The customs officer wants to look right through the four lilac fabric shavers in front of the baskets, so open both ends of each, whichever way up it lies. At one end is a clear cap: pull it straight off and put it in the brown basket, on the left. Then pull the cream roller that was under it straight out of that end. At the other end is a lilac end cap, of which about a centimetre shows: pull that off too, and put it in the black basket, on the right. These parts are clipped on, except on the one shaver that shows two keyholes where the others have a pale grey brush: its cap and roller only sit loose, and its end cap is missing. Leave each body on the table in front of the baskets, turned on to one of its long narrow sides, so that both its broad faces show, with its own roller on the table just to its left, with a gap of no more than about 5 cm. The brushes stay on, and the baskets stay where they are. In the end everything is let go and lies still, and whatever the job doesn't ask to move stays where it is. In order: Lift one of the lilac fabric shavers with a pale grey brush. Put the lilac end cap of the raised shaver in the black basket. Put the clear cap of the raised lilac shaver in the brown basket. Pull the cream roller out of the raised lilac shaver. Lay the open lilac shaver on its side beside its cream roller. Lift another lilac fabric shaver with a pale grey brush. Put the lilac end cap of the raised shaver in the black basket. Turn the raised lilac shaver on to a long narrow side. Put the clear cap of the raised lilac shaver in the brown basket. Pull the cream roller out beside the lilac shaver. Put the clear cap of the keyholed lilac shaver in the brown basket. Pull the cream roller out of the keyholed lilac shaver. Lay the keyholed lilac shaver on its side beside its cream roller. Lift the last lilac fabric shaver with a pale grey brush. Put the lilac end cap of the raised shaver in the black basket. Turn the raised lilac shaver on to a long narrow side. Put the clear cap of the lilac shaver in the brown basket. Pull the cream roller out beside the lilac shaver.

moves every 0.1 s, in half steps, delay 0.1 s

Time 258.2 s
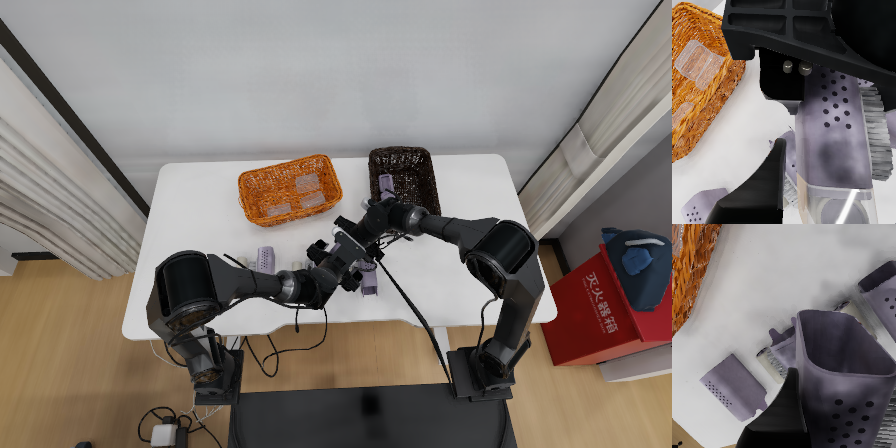C559 R513717363468594512576532443066 L504710352520576562575529440085

R496490501 L477466465
R497494500 L477438457492498496515
L478424459483496488515
L481436476471494480507
L489446493465492474500
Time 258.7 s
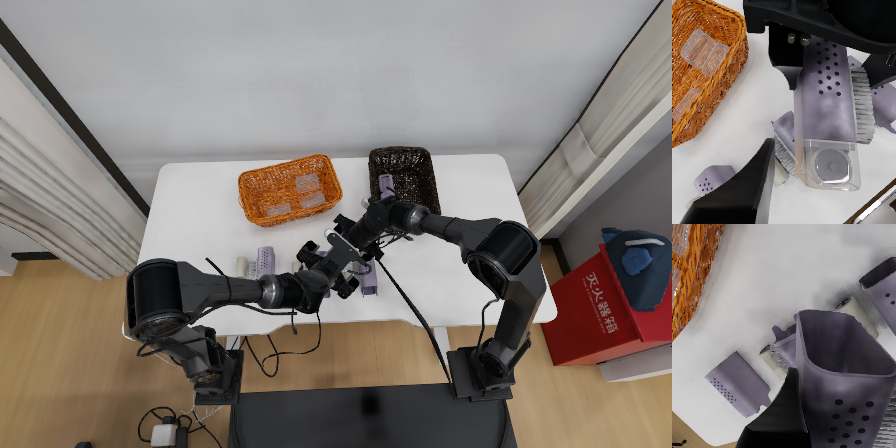C559 R512716363468594512575533442066 L499702345520579557576524440099

L495456507461492470500
L502458509461494467500
R500502497498492504490 L507460509462496464500
R502504493497484510490 L507462509463496463500
R505502493498472517490 L509466511463494463500
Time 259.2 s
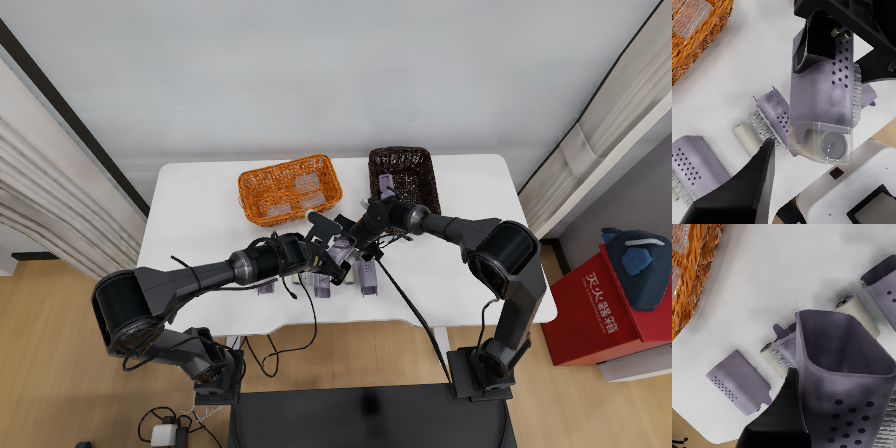C559 R511716363465593510575534444066 L495696346533589531583489445099

R507504492499466521490 L507470512464494464500
R507502499505464526490 L503476510464494464500
R507498502511466530490 L500484510463494466500
R506492511516470530490 L500492510461494467500
R506488521522474531490 L501496512462494469500
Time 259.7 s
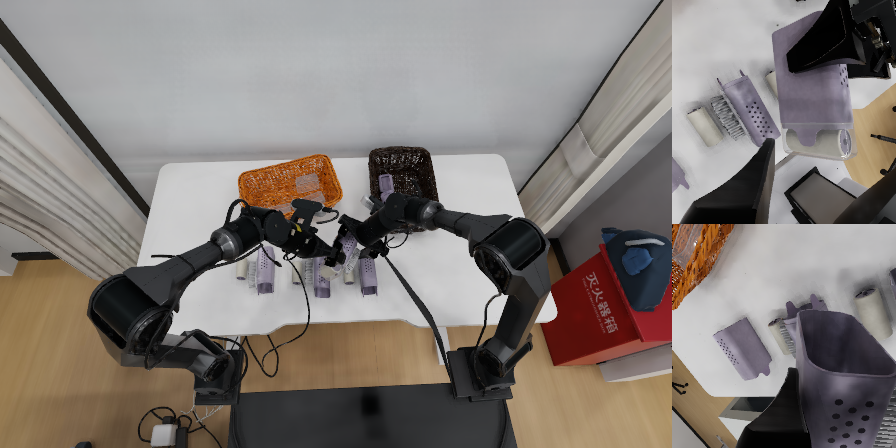C559 R511715363446584503577551463066 L495693347552585509580456459099

R505492516516484520490 L505494509475498479500
R508494517517488515490 L503494508481498482500
R510496515514492512490 L503496508484498482500
R511496517516492510490 L501496507484498482500
R511498514515496509490 L501496507486498486500
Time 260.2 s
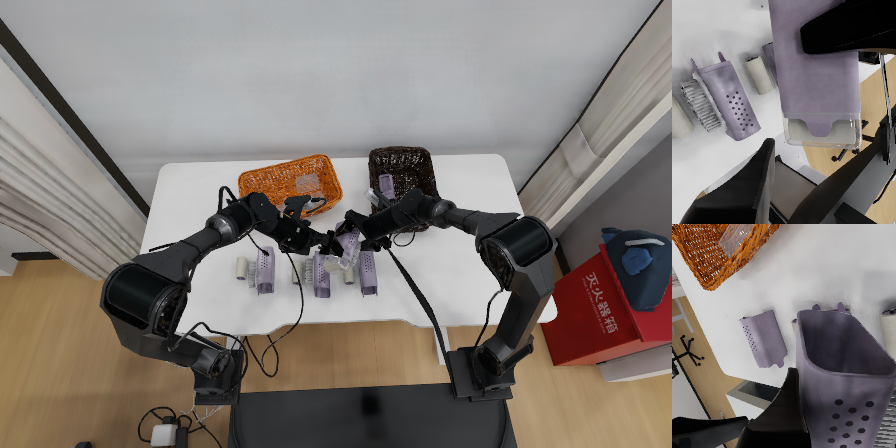C559 R511712368434575507572565477066 L494694349563578498574440471099

R510498513512496509490 L502498506487498487500
R510500513511496507490 L502498506487498487500
R511500514512498506490 L501498507487498487500
R511502507508498504490 L502496506490498490500
R508506501 L502494503495500494500
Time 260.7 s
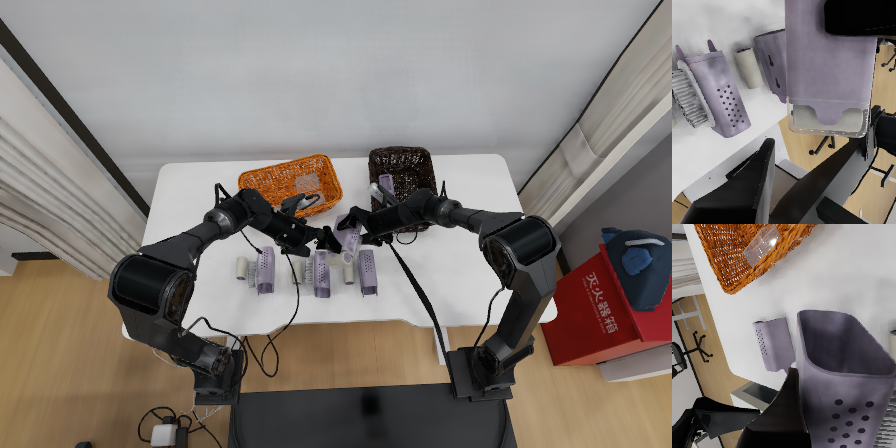C559 R512710371430570511569571484066 L494695350568573492570432479099

R507508499 L504492505
R508508497 L504492505
R508508497 L504492505
R508508497 L504492505
R506506498 L502494503
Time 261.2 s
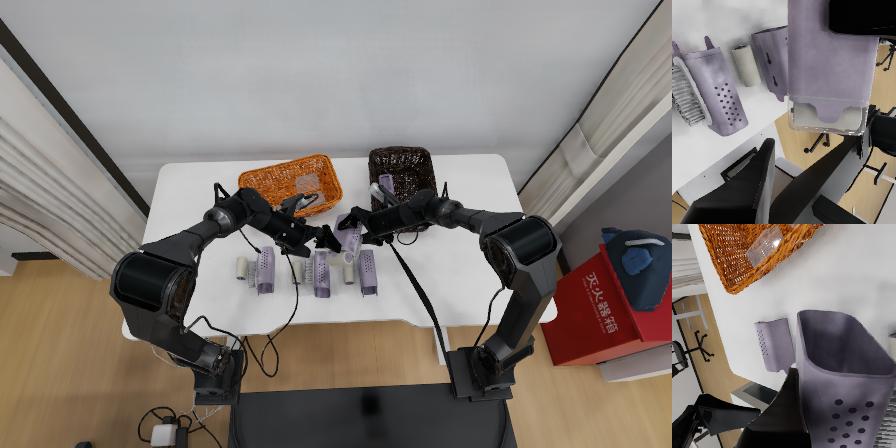C559 R512710371430570512568571485066 L494695350569572491570431479099

R504504499 L501496502
hold
hold
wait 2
L512522503499498498500
L527542502500496497500
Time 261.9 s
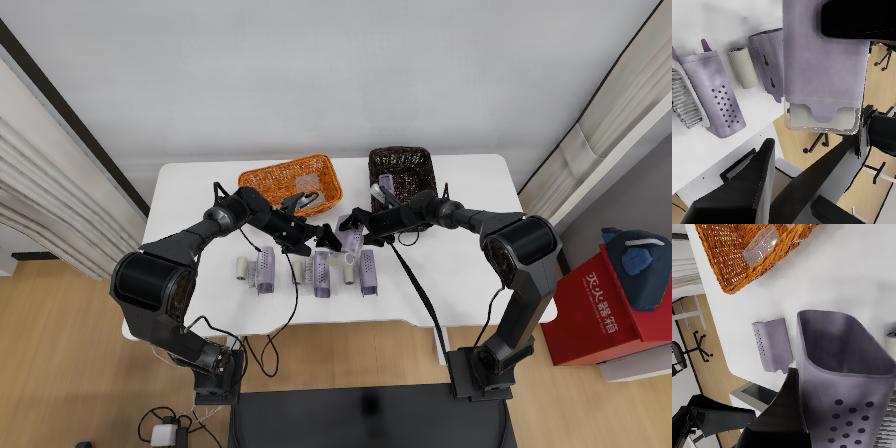C559 R513711371430570512569571485066 L495695350570571491569430479099

L537556501
L543560499
L543556497
L542550495
L526536495
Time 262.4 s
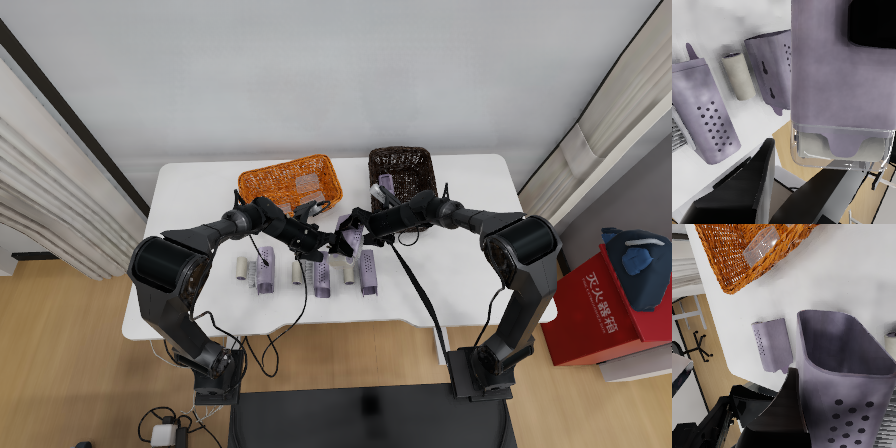C559 R513711371430570512569571484066 L503705350571570492568429480099

L512522496
L502512496500498503460
L499508496500500503460
L499508496500500503460
L501506494500500503460
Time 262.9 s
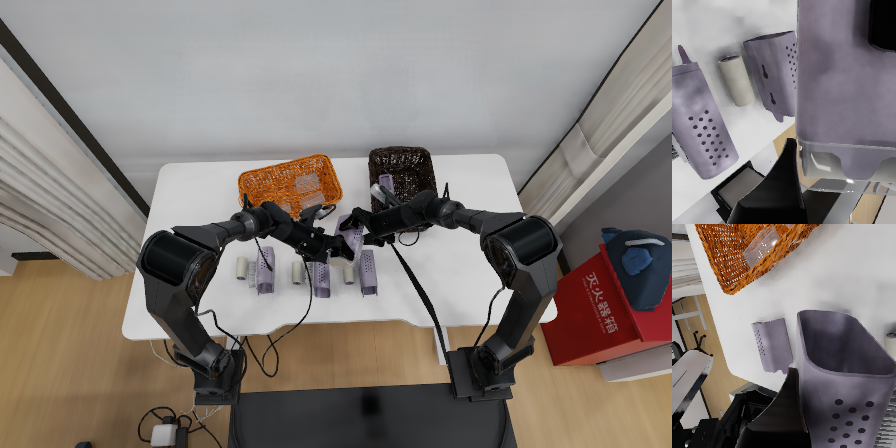C559 R513711371430570512569571485066 L505707350571570493568429480072

L499506496500500503460
L499506496498500501460
L495504478
L490506462
L490504465
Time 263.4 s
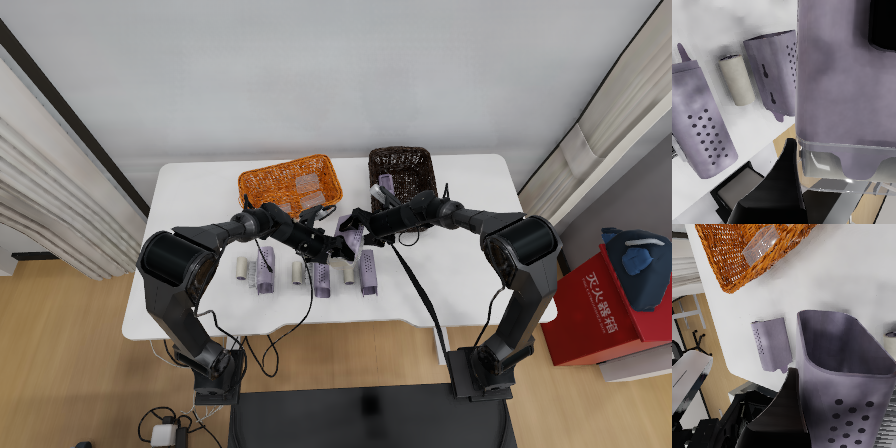C559 R513711370430570510569571486066 L505707349571570494568429482072

R502498509 L489504460
R504498512 L488506456498506501490
R506500513 L487506452498508501490
R507500515 L490508455497508502490
R506500513 L490506462498508501490
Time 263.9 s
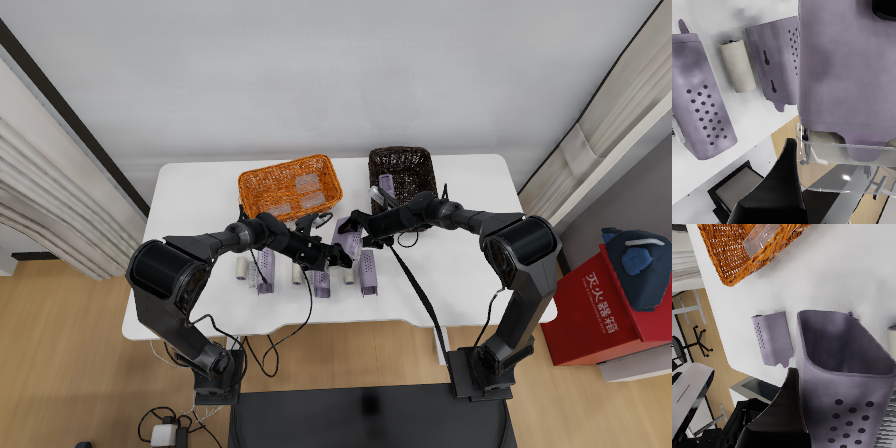C559 R514711372431571513569571484066 L503708343570571494569430483072

R492498493 L494496477
R490500485498492501490 L494492482
R490500485498494501490 L495492484
R492500486498494501490 L496492485
R494502489 L498492491
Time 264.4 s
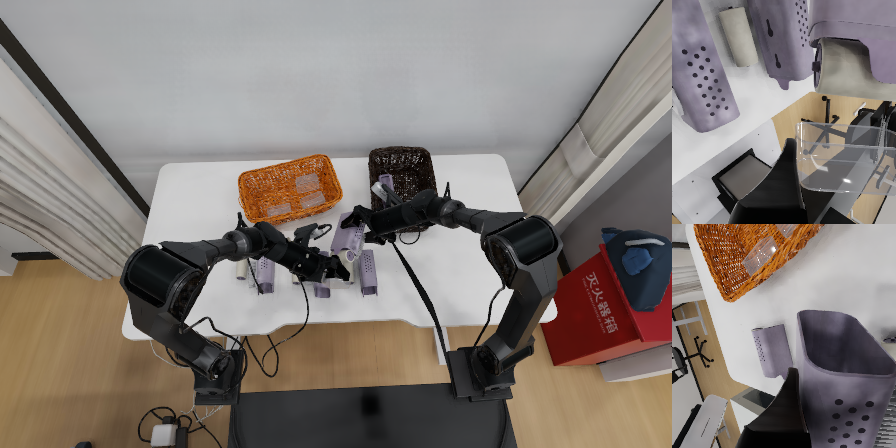C559 R514711372430571514569571483066 L502709337569571491569430481072

R497502492 L499492498
R499502496 L500492503
L499492506
L499492506
L499492506
L499494506
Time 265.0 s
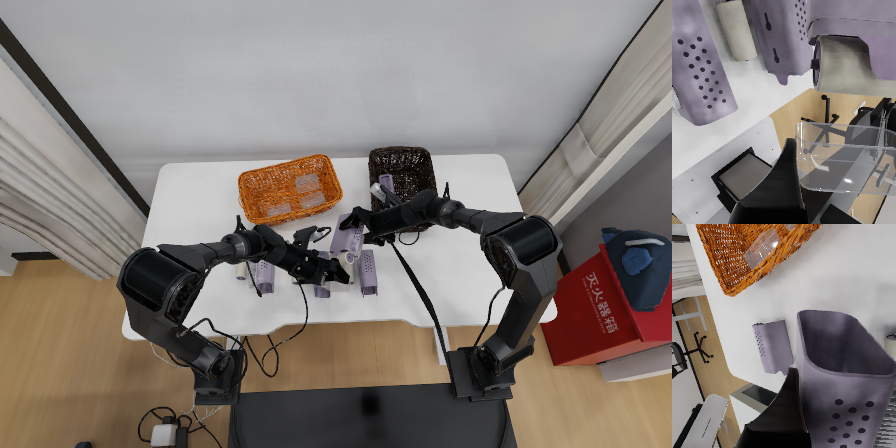C559 R513711372430570512569571485066 L501708336570571492569430480072

L499496506
L500498503
hold
L480480498
L458462492
L439452497498498504490
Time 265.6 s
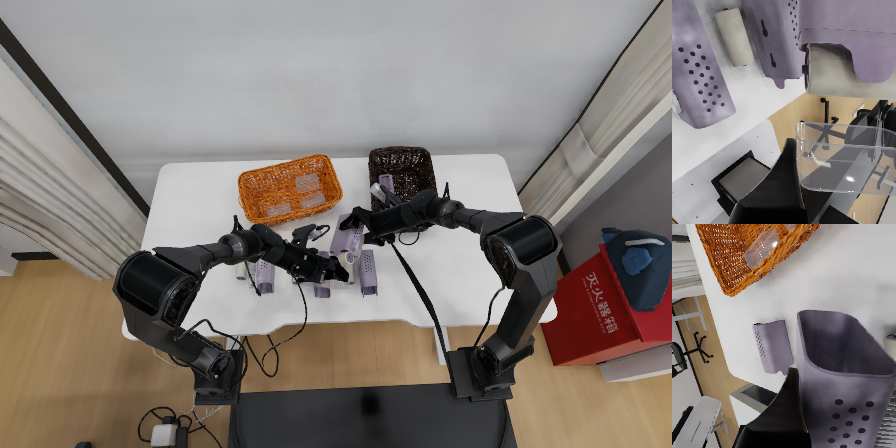C559 R513711372430570512569571485066 L499705338571570495568430479072

L430454499495498507490
L436462502496498508490
L450480530499496511490
L458498553500492516490
L462508571501488517490
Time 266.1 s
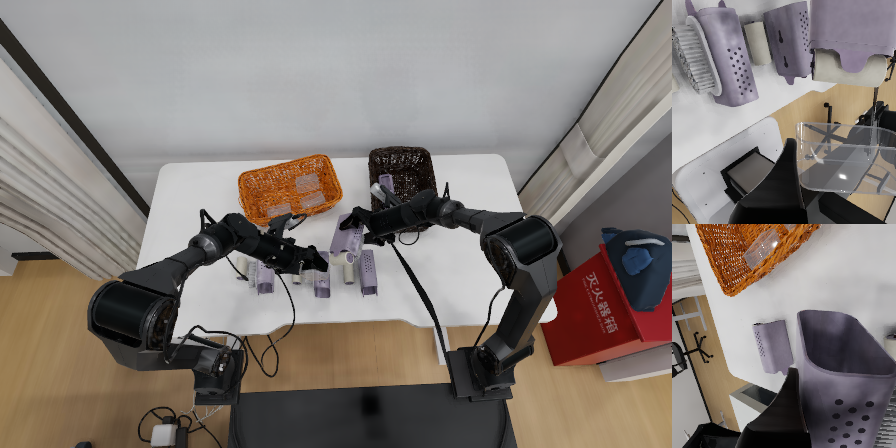C559 R513711372430570512569571485066 L488698341568573498572433482072

L472512555498490514490
L472516558498490514490
L469518568501488517490
L464518580500484520490
L471516564501488514490
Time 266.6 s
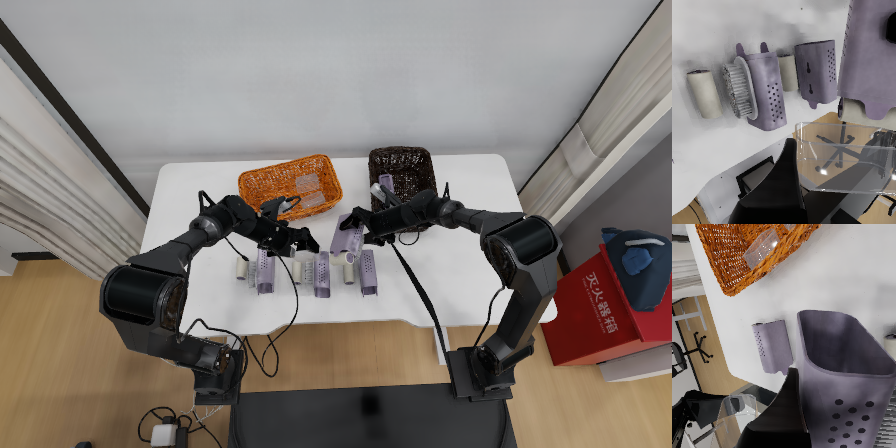C559 R513711372430570512569571485066 L482700354560580503580441488072

L470516565502486516490
L467518572504486518490
L462518584503484520490
L469514568502486516490
L468516566502486516490
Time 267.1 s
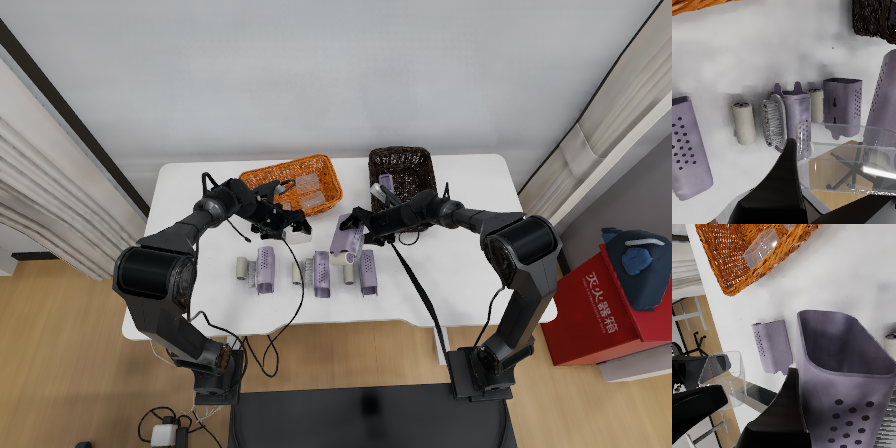C559 R513711372430570512569571484066 L477702366552585509586449494072

L466516573502486516490
L462518584502484519490
L469514568502486516490
L468516566502486516490
L466516573504484518490
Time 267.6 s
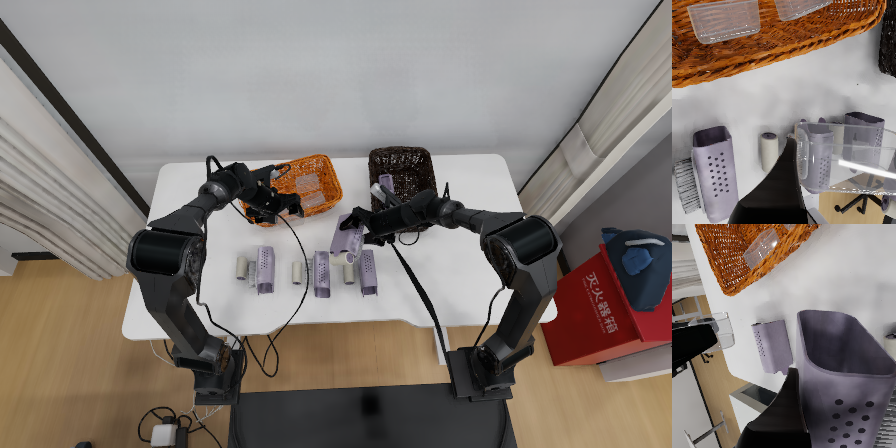C559 R513711372430570512569571484066 L471705379542590514591458501072

L460518585505482519490
L468514566504486515490
L468514569504486515490
L465514576504486518490
L460516585503482520490
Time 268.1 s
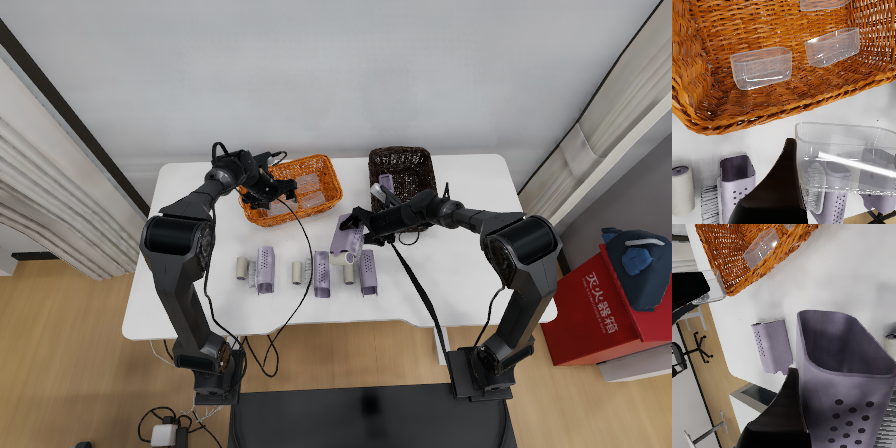C559 R513711372430570512569571484066 L466708393531593519594467508072

L467514562502486516490
L466516557500486516490
L464516564500486516490
L461518577502484519490
L466514557500486516490
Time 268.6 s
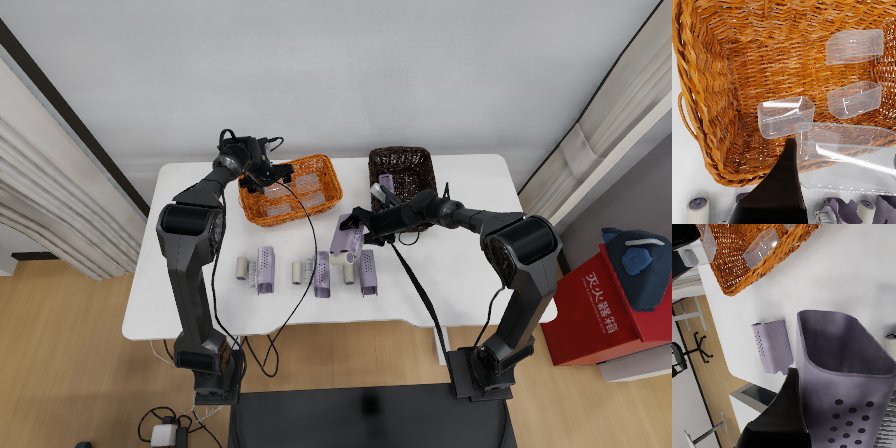C559 R513711372430570512569571484066 L460710407520595524596476516072

L467526554500486516490
L466536557498486517490
L469538555500488516490
L473554539497490512490
L477566529496492511490
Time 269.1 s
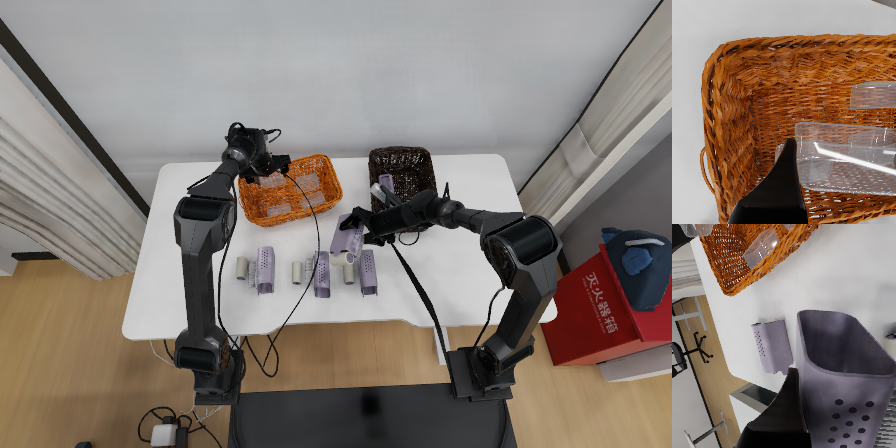C559 R513711372430570512569571484066 L455718420508596525596486524072

L484580518495494509490
L487586513495496507490
L491576512
L494566512500498503490
L493540511
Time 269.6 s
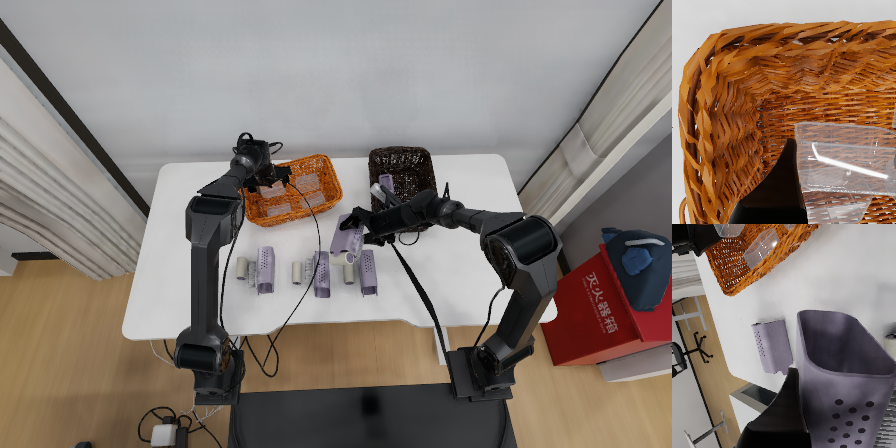C559 R513711372430570512569571484066 L454733420505598520596490526072

L493522508
L495506509504498502520
L493500511504498502520
L495500509504498502516
L493500508
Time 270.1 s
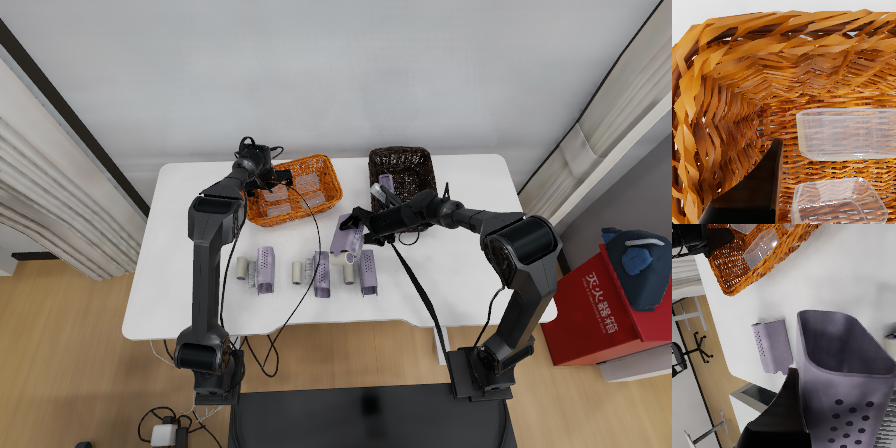C559 R513711372430570512569571484066 L453736421505598520596490527090

L495500507
L497500505
hold
L498474501
L501448502
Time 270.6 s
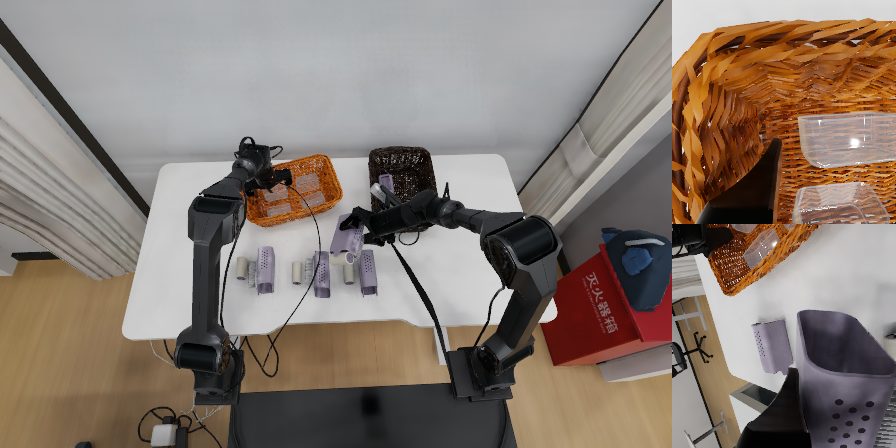C559 R513711372430570512569571484066 L453736421504598521596491527090

L507426487500502497500
L513410472499506493500
L517414461498508491500
L530438441496514488500
L540460425494518482500
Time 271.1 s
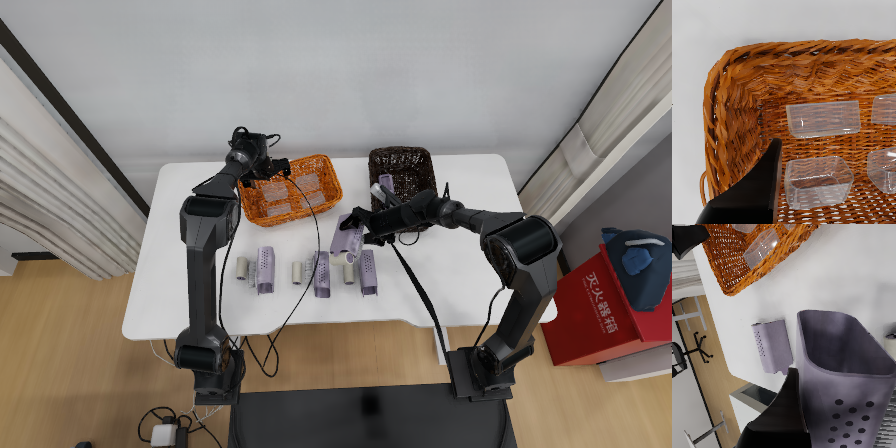C559 R513711372430570512569571484066 L454721419507597524596487524090

L547472414494520479500
L538480442498516484500
L541478445500516484500
L546474438501518482500
L553472425501520479500
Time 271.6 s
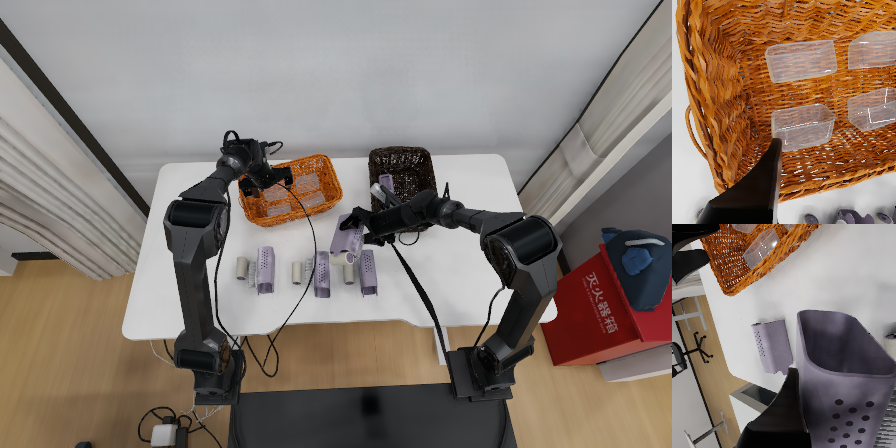C559 R513711372430570512569571484066 L460716405520596519596477515090

L543478445502516483500
L545478444502516483500
L546476436501518482500
L553472422501520479500
L542478444502516483500
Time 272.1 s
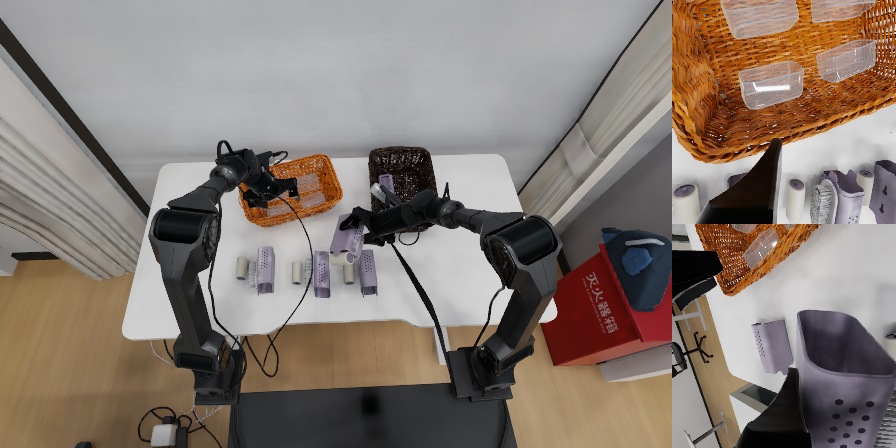C559 R513711372430570512569571484066 L466712394531593518594467506090

L544478443502516483500
L546476436501518482500
L550472422500520477500
L541478442499516483500
L541478439499516483500
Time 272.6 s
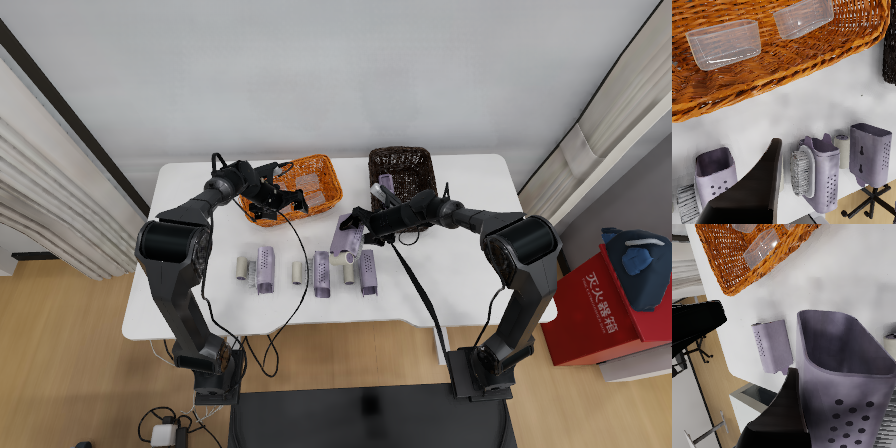C559 R513711372430570512569571484066 L473707382545588515589455495090

L545476428498520481500
L551474414498522478500
L542480434499518483500
L542478431498518481500
L545476424497520480500
